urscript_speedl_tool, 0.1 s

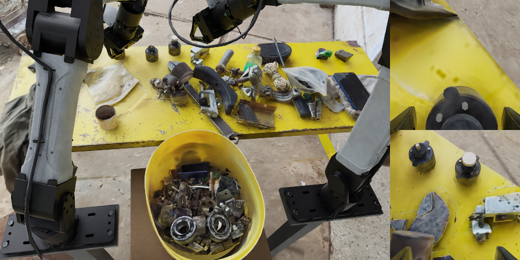R 43 417 593, -47 76 45, 71 2 71, 51. L -193 541 659, -37 90 23, 54 1 84, 54. Camera 567, 5 82 57, 100 -6 0

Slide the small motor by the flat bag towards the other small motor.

speedl(in_tool([0.000, 0.000, 0.000, 0.00, 0.00, 0.00]), a=5) # right
rq_move(120) # right
speedl(in_tool([0.000, 0.000, 0.000, 0.00, 0.00, 0.00]), a=5) # left
rq_move(124) # left
